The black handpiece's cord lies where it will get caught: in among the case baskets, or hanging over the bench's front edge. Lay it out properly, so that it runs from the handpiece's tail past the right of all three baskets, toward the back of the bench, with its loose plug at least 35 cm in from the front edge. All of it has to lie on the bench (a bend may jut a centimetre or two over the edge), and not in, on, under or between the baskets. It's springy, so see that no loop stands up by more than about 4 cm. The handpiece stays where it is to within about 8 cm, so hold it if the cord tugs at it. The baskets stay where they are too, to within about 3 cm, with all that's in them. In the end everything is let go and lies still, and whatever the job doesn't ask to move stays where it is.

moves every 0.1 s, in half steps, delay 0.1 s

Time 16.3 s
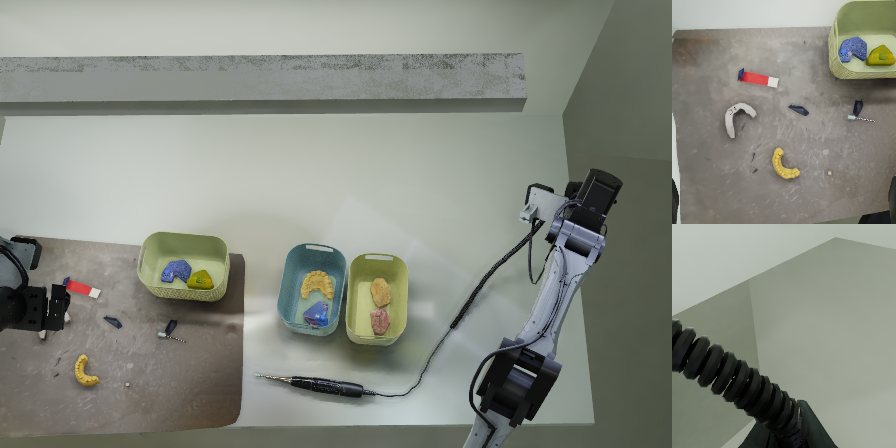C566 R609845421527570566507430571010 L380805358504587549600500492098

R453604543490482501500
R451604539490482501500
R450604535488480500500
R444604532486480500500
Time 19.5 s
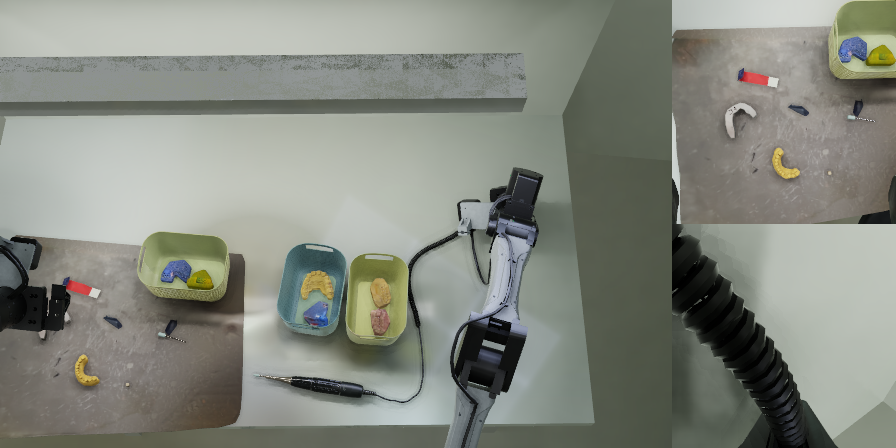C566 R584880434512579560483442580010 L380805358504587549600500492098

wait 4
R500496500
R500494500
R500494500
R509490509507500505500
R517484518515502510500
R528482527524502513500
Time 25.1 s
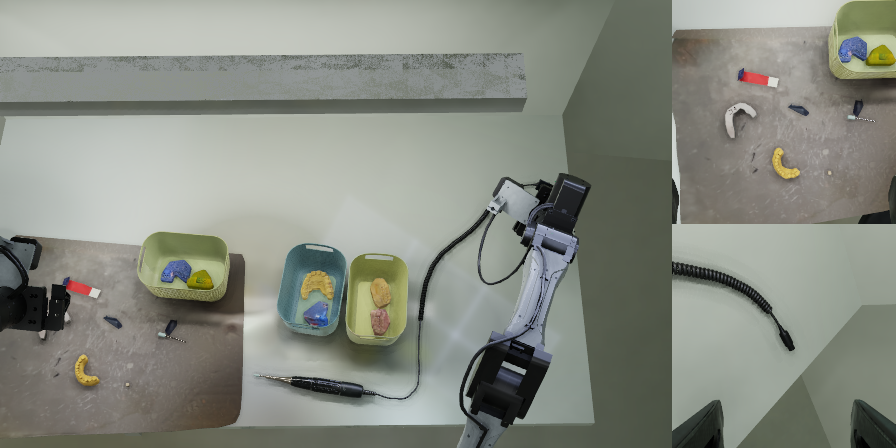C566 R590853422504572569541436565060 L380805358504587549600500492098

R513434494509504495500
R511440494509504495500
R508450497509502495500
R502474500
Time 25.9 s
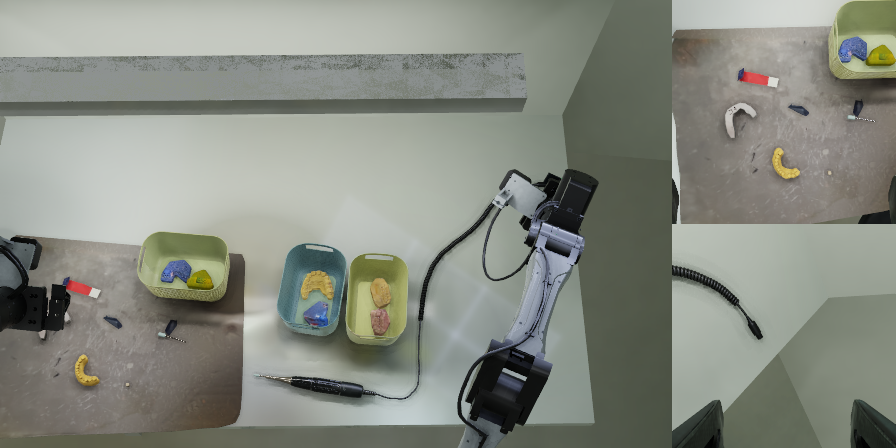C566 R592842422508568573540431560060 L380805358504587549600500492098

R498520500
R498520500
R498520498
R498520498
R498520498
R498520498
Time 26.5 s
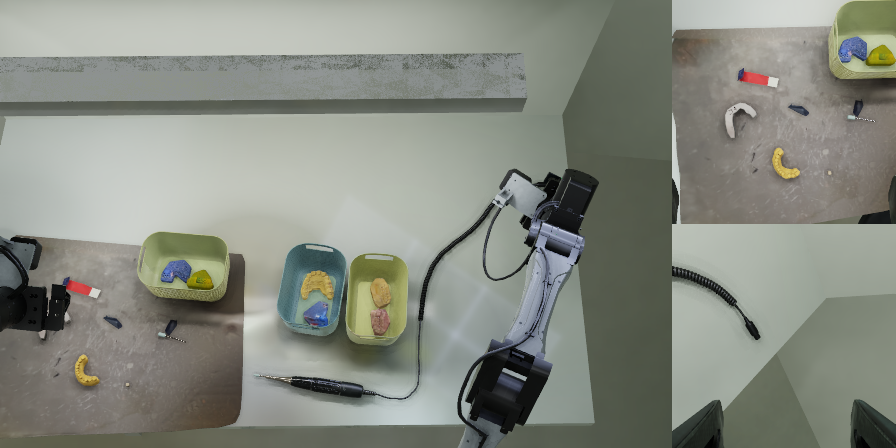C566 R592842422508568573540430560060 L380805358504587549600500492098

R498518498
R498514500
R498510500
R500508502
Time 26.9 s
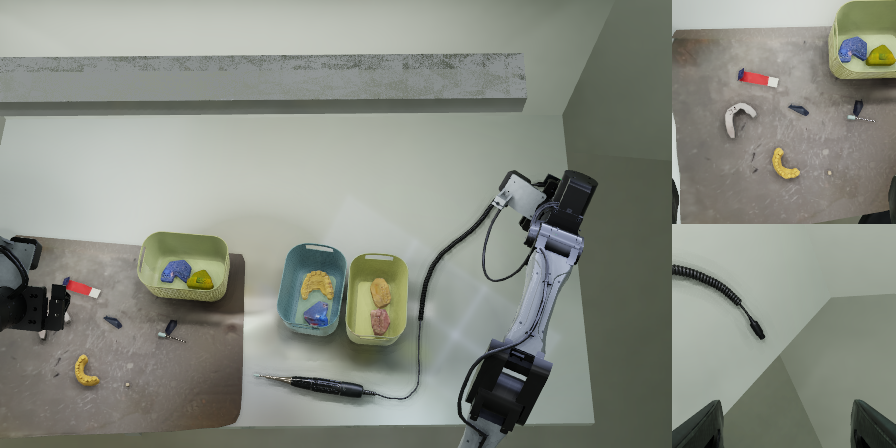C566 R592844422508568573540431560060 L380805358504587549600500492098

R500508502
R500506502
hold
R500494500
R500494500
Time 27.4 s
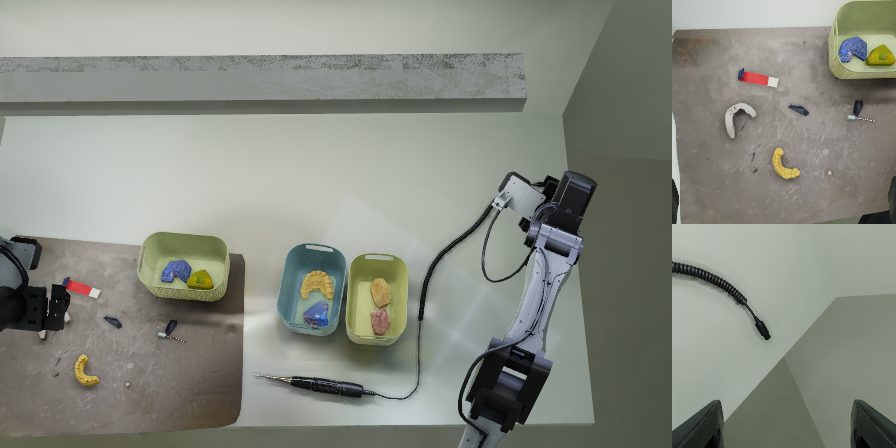C566 R592845422508569572540432561060 L380805358504587549600500492098

R498494500
R498494500
R500494500
R500494500
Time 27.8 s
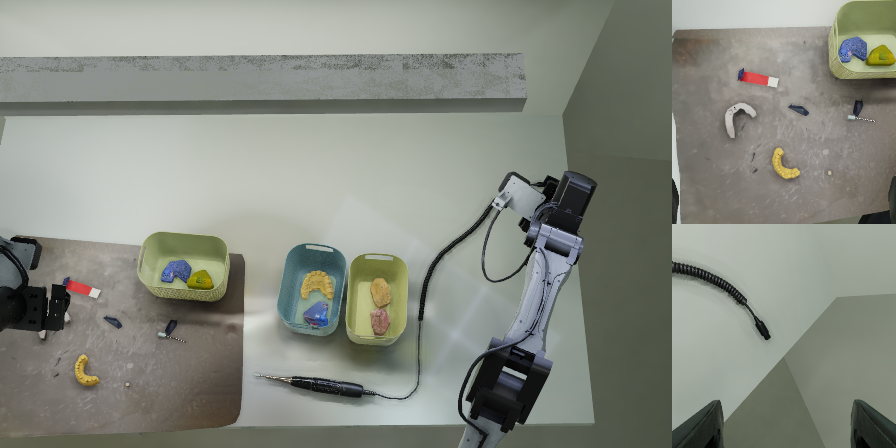C566 R592845422508569572540432561060 L380805358504587549600500492098

R500494500
R498494500
R500494500
R500494500
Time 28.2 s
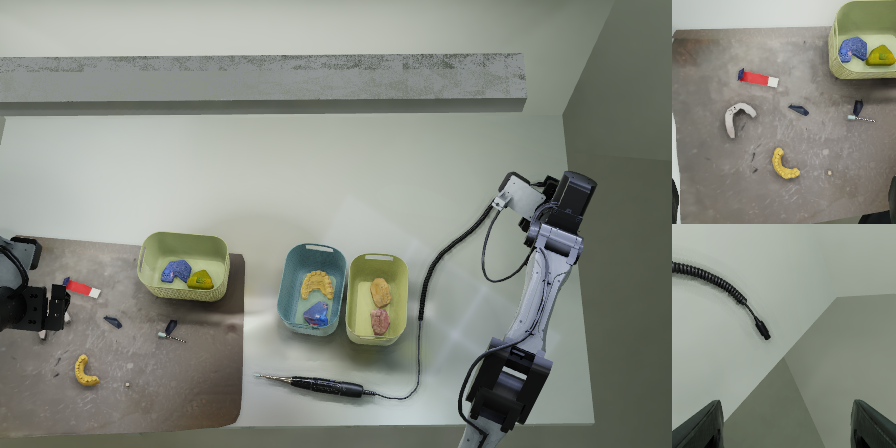C566 R592845422508569572540432561060 L380805358504587549600500492098

R500494500
R500494500
R500494500
R498494500
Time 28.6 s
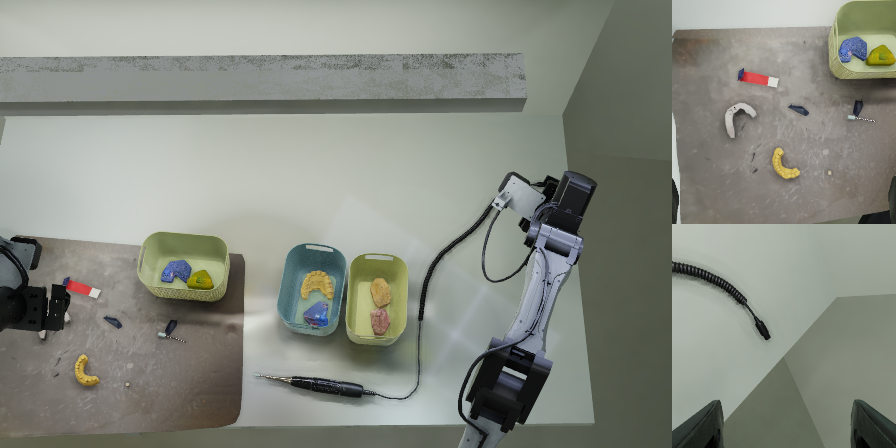C566 R592845422508569572540432561060 L380805358504587549600500492098

R500494500
R500494500
R500494500
R498494500
done
